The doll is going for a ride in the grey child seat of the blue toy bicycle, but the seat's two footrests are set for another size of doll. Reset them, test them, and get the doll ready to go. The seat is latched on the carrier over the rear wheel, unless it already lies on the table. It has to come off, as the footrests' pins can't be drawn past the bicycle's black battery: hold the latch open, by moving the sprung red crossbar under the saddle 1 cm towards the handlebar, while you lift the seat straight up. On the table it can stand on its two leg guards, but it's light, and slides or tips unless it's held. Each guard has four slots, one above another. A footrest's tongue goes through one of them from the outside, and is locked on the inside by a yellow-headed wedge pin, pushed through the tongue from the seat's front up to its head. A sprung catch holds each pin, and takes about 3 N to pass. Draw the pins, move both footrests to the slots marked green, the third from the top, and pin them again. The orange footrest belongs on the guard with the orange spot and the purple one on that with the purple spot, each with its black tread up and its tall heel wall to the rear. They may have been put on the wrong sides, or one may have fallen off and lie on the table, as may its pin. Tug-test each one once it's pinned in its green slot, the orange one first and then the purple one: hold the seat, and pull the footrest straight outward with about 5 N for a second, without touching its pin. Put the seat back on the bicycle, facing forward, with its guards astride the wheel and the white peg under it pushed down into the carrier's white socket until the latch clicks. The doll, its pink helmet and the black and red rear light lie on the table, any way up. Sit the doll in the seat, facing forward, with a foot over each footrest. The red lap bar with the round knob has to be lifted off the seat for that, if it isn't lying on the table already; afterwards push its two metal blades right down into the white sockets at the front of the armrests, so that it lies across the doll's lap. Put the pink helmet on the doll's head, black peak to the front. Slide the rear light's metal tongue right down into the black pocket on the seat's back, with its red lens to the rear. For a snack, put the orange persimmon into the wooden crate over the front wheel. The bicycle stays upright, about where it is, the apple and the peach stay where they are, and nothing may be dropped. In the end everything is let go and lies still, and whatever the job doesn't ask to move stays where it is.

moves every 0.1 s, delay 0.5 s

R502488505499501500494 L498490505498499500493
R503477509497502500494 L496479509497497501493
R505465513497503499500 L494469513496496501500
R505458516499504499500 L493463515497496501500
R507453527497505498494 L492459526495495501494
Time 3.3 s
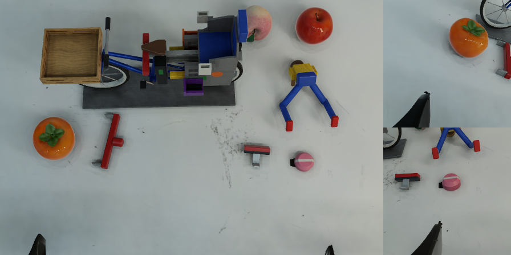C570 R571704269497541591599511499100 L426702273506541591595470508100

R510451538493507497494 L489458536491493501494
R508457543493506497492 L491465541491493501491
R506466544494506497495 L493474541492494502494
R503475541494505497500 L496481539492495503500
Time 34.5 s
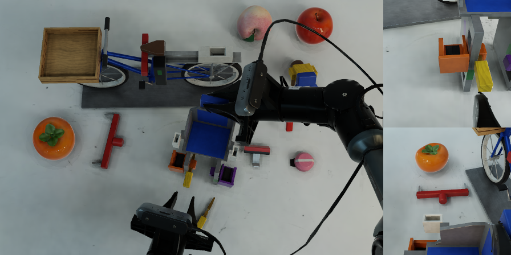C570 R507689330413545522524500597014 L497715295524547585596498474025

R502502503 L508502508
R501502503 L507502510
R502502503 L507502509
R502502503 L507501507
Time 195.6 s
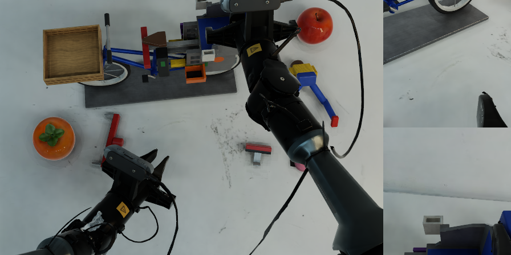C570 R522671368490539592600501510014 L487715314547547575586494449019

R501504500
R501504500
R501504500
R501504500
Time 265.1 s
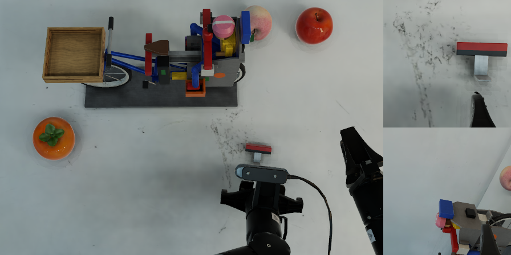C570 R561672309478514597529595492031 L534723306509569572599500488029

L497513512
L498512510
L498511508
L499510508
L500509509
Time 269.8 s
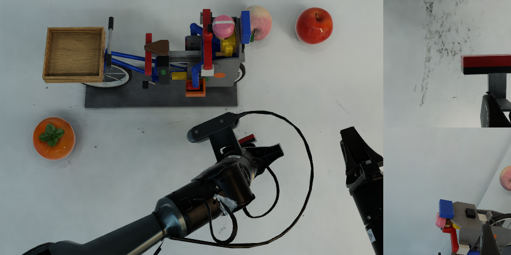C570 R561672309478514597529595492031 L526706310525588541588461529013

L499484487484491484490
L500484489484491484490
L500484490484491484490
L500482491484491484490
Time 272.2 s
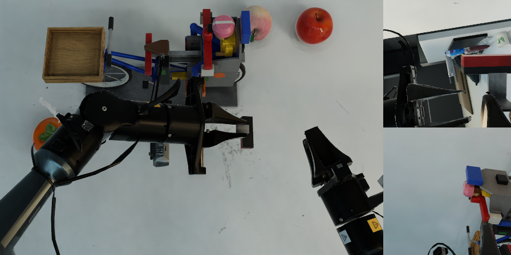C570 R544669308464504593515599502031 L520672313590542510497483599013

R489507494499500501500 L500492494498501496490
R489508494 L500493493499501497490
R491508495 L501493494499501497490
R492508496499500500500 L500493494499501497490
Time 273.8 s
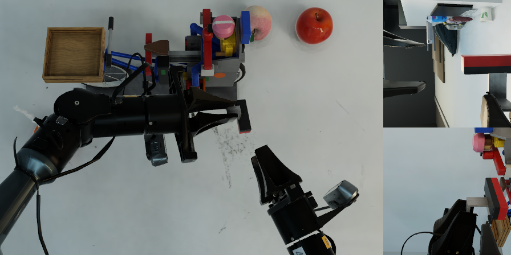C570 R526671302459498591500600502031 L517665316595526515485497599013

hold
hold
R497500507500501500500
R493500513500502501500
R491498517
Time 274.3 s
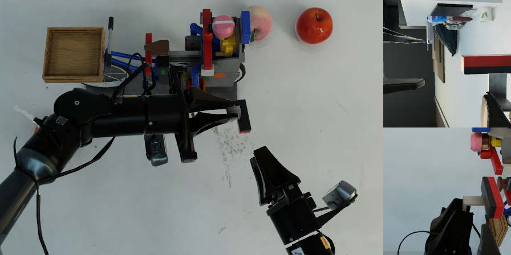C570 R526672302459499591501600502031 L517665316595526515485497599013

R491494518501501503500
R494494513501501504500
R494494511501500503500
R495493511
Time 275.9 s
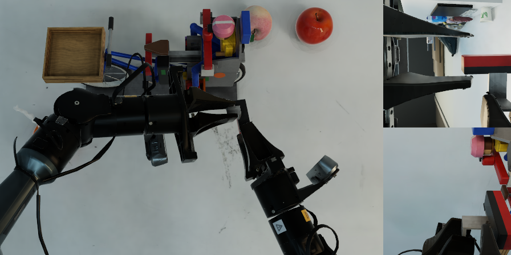C570 R521673312461499592500600502031 L517665316595526515485497599013

hold
hold
hold
R500499500500500500474
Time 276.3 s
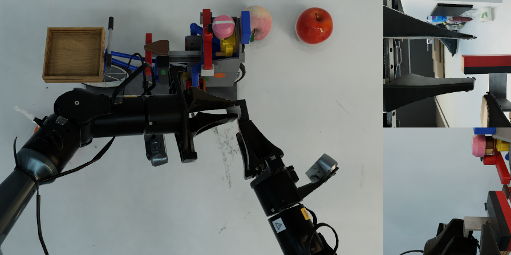C570 R521673312460498592500600502031 L517665316595526515485497599013

R500499500501500500474
R500499500501500500488
R501501500500500500493
R501501500500500500493
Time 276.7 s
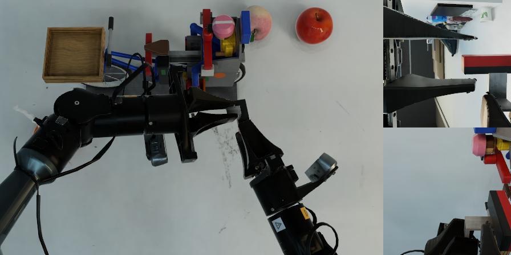C570 R521672313460499592499600501031 L517665316595526515485497599013

R501501500500500500493
hold
hold
hold
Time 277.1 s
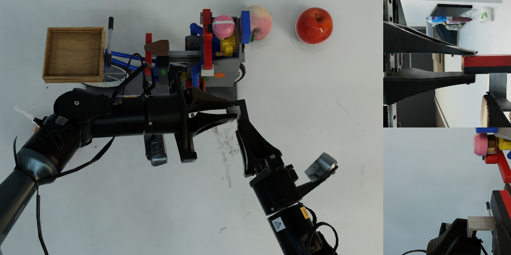C570 R521672313460498592499600502013 L517665317595526515485497599013

hold
L501499500500500500514
L501499500500500500509
L500499500500500500505
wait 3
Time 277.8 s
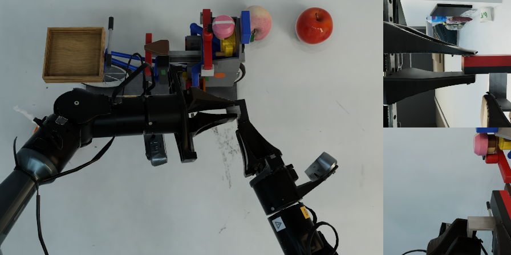C570 R521672313460498592499600502013 L517665317595526515485497599014

L488497498
L476495496
R500501504501502493490 L472503492505501507500
R500503507502503486490 L474514488509502513500
R500505510503504480490 L476523487513503518500
R499507511502504478490 L477527487514504520500
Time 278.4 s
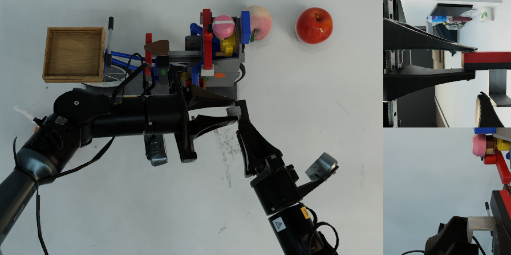C570 R521673313460498592499600501013 L516665316596525515485497599022

R500507512502503477490 L475531491514503521500
R501507513502503477490 L474534495513503522500
R504506515502503477490 L472537499513502522508
R506505517502504478490 L471539501513502523508
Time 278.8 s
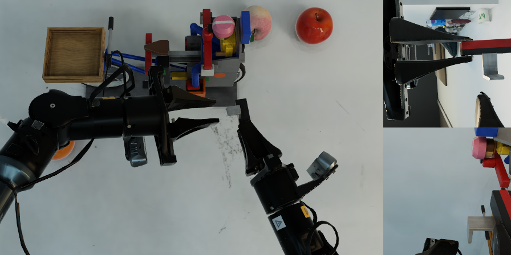C570 R521673314462501592511599504013 L508664313594531516488488599022

R509504518501504478490 L469539502512502523510
R511504519501505478490 L468538503512503523506
R513504520501505477490 L467537503512504523509
R514504521501505477490 L466536504512505523507
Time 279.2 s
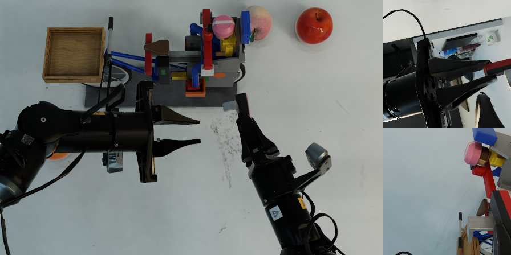C570 R522675317465507593532594505013 L502670309588545515497474596023

R516503522501504477490 L465534504512505523509
R517502523501504478490 L464533505512505523507
R518501523501504478490 L464531505512506523510
R518501523500504478490 L463530505511507523507
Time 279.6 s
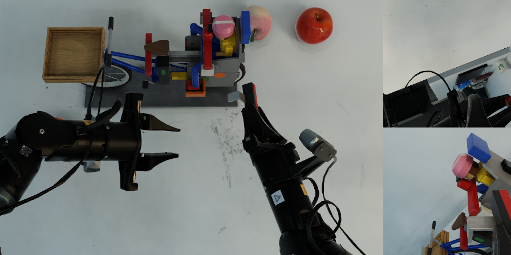C570 R525676323472513595555584505013 L493681309576562519509462592034

R516500523500503477490 L463527505511507522509
R515500523500503477490 L462525506511508522507
R512499524500502478490 L463523506511509522510
R510498525499502478490 L463521507511509523507
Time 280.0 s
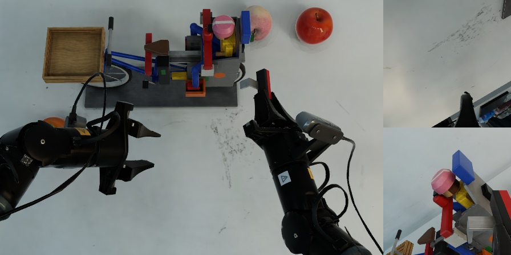C570 R531677329480518596574567503013 L483690309562575522524454586046

R505497527499501478490 L463519507511510522510
R501497527499500478490 L463518507511511522508
R495498528499499478490 L464516507510512522510
R491498528499498478490 L465514507510512522507
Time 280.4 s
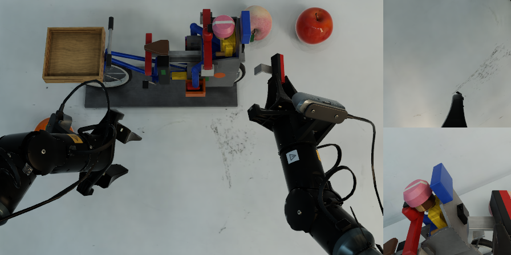C570 R537677337489521597589546500013 L473698310547584526542453577057

R486498523499498482490 L466512507510512522510
R482499517499498486490 L467510507510513521507
R476499509499498492490 L468508508509514521510
R472499503499498497490 L469507508509514521507
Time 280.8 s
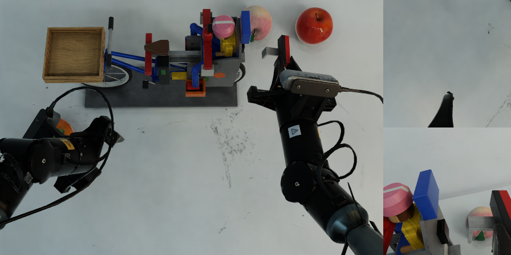C570 R539677346496523597597522499013 L462703312531590531560456567070

R479497500 L471506508508515521509
R489496500 L472505507508515520507
R495495500 L474504507507516519509
R497494500 L477503507506515518506
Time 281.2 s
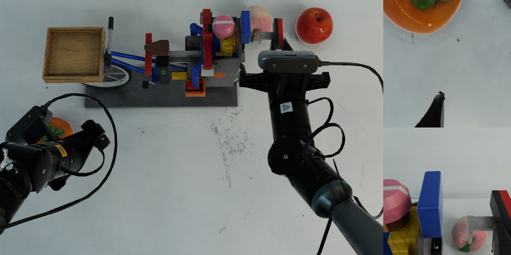C570 R536678354500526597600501500013 L451706313514592537578466553083

R497494500 L482502506505512514500
R497495500 L485503505504510512500
R497495501 L488503504503508509500
R498497500 L489504503503507508500
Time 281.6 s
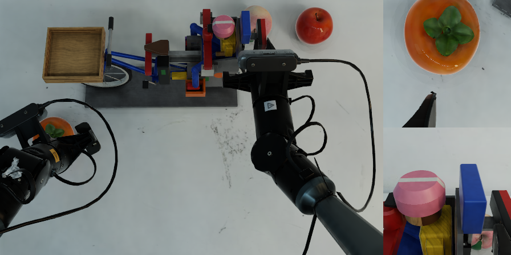C570 R531678354499527596600500501013 L444708315503591542589479540093

R498498500 L490504503502507508500
L490504503502507508500
L490504503502507508500
L493504502501505506500
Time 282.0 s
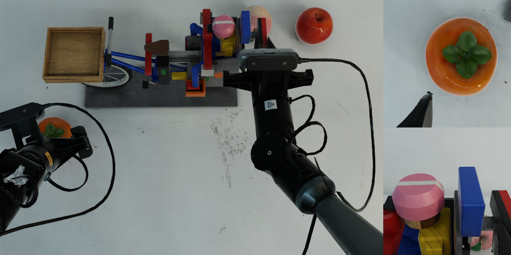C570 R531678354499526597600500501013 L438708316495589546595490529096

L496504502501504504500
L498503502501503502500
L499504502501503501500
L500504501
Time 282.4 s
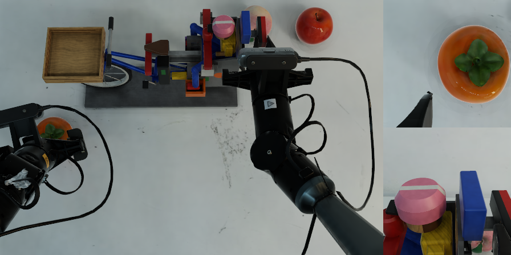C570 R531677354499526597600500501013 L435708317491587548597497524096

L500504501
L500503501
L500502501
hold
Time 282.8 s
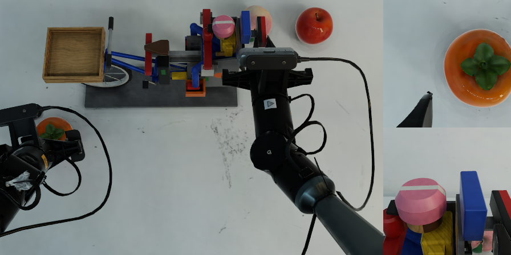C570 R530677354499526597600500501013 L433709317490587549598500522096

hold
hold
hold
R499501499
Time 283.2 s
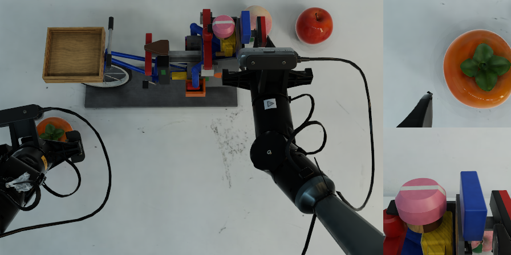C570 R530677354499526597600500501013 L434709318490586550598500520096

R497501499
R497502499
R499503500
R501504501
R501505501
R501508501
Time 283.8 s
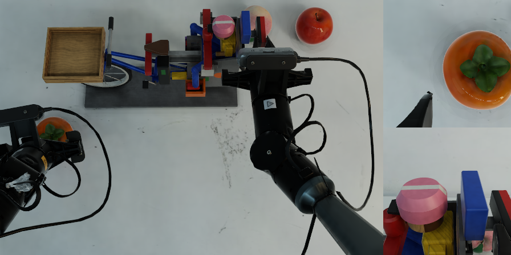C570 R530677354499526597600501501013 L434709318490586550598500519096

R501510501
R501512501
R501514500
R501514500
R502515500
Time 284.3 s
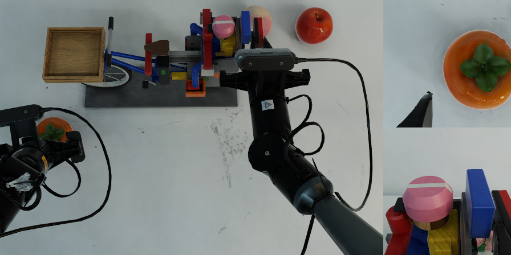C570 R529677354498526597600501502013 L434709318490586550598500519096

R501517500
R501519500
R501519499
R501519499497501498490
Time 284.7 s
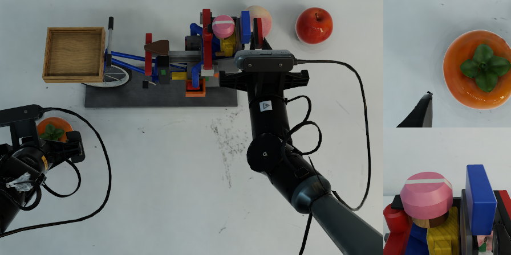C570 R529679354498525597600501501013 L434709318490586550598500519096

R501519499497501498490
R501518499497500498490
R501519499496500498490
R501519499496500498490
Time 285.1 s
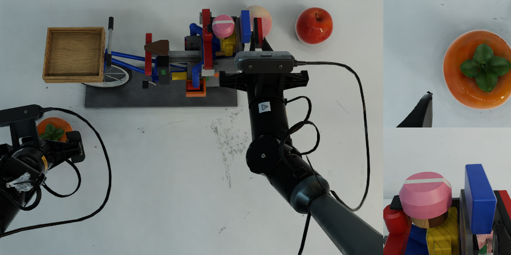C570 R529679354499523597600502501013 L434709318490586550598500519096

R500518499496500497490
R500517498496500498490
R500516498496499498490
R500516498496499498490
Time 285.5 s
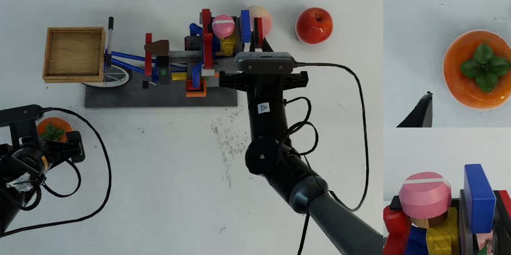C570 R529679354499522597600503500013 L434709318490586550598500519096

R500516498496499498490
R500509498496499498490
R500502497496499498490
R500499496496499498490
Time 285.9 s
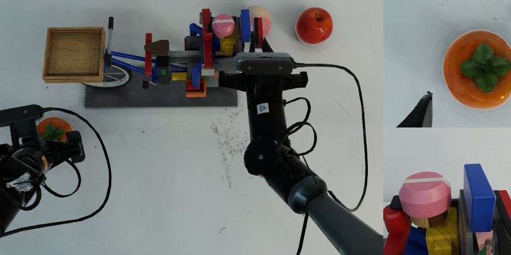C570 R529679354500522598600502500013 L434709318490586550598500519096

R500494496496499499490
R499488498
R500482499
R500483499503500502490
R500485499503500503490
R500487499503500503490
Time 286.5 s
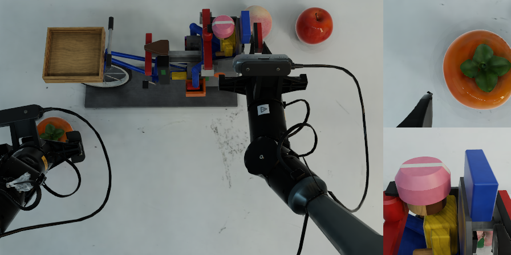C570 R530682353500527596600500500013 L434709318490586550598500519096

R500489500503500503490
R500492500503500502490
R500494500503500502490
R500494500503500501490
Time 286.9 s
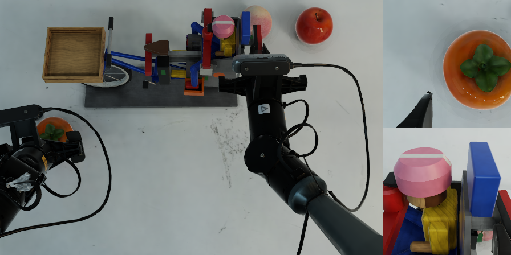C570 R530683353500529596600498500013 L434709318490586550598500519096

R500497500
R500500501
R500502501
hold
hold
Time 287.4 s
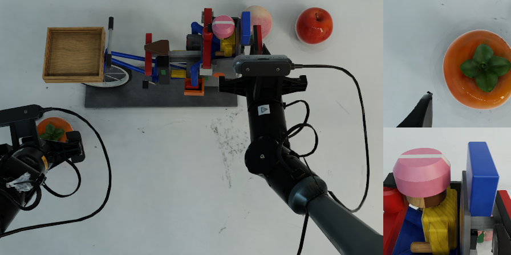C570 R530683353500528596600500500013 L434709318490586550598500519096

hold
hold
R500501500500500500514 L498511507
R500501500500500500508 L497523513
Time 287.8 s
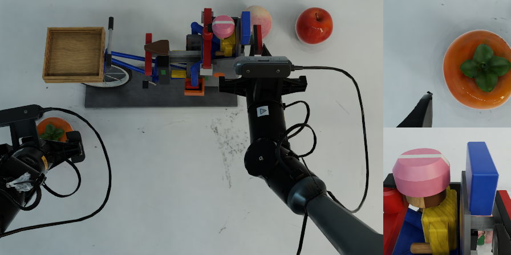C570 R530683353500526597600500500013 L434709318490586550598500519096

R500497488500500500505 L497530518
R501483476 L497531519
R502475480504501502500 L498519514
R504470480505502503500 L498517513
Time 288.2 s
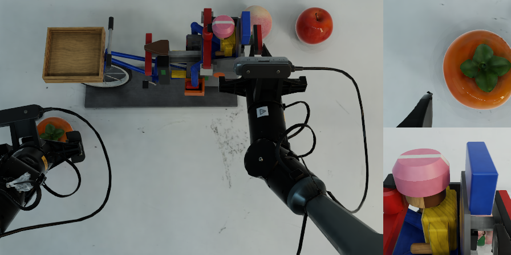C570 R530683354500525597600501500014 L434710318490586550598500519096

R506469481506502502500 L498515513
R507470480506503502500 L498516514
R506473487506503502500 L499509511
R505474490506503502500 L500501509
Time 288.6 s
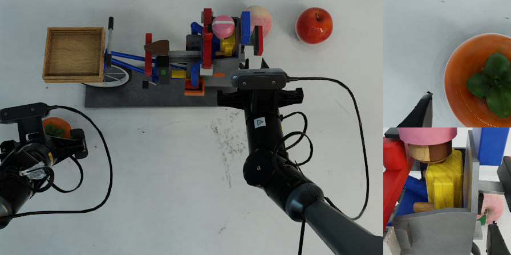C570 R528689349498531595600498502022 L432720322490587549598501519096

R505475490505502502500 L501496507
R506474490505502502500 L501495506
R506474491505502503500 L501495506
R506475492505503503500 L501496506
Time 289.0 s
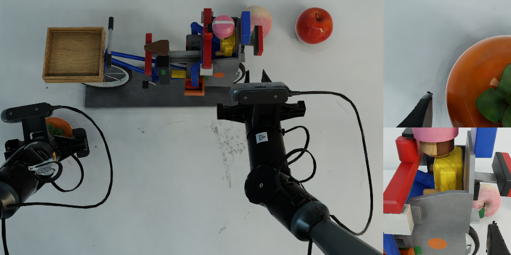C570 R528687341498531595600498502022 L431727325490587548598502519096

R506476492506503502500 L501496505
R506476492506503502500 L500498502
R506476494505502502500
R505477497505502502500
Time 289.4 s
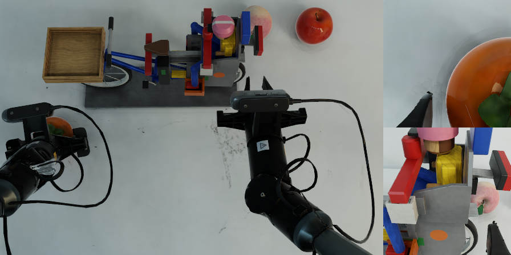C570 R528686339498531595600498502022 L431727326490587548598501519096

R505478499505502503500
R504479500505502503500
R505479500505502503500
R504479500505502503500
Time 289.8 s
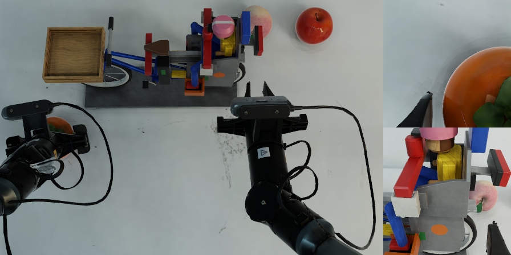C570 R528685336499531595600498502022 L432726327490586550598500519096

R504482501504502502500
R502488501503502501500
R501493501
R500495501
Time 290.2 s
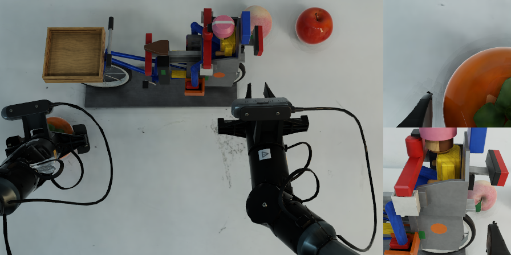C570 R529684335499531595600498502022 L432726327490586550598500519096

R500497501
R499498501
hold
hold
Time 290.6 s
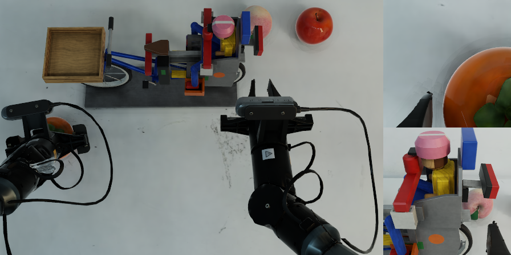C570 R530680335500527596600500500022 L432726327490586550598500519096

hold
hold
L500500500499500500495
L500500500499500500495
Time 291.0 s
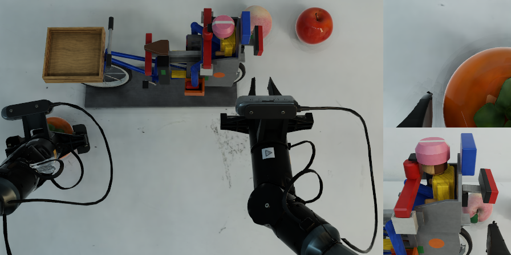C570 R530679335500526596600500500022 L432726327490586550598500519096

L500500500500500501490
L500500501500499500490
L500500500500499500490
L500500500499500500490
L501500500499500500490
L500500500500500501490
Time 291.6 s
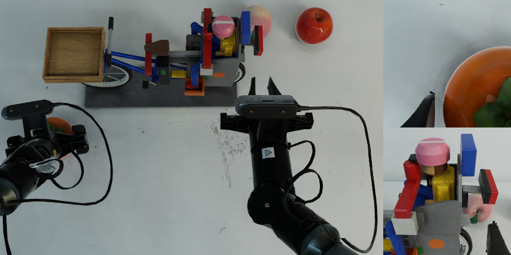C570 R530679335500526596600500500022 L432726327490586549598501518091

L500500500500500500490
L500501500500499500490
L500501499500500500495
L500501500500500500495
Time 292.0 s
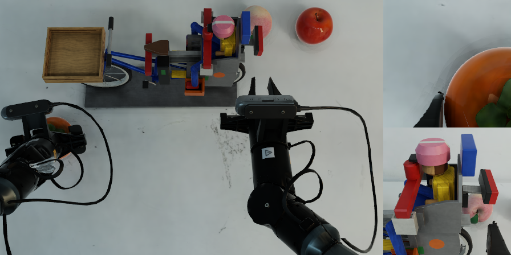C570 R530679335500526596600500500022 L432726327490586549598500519081

L500500500500500501495
L500500500500501501505
hold
hold
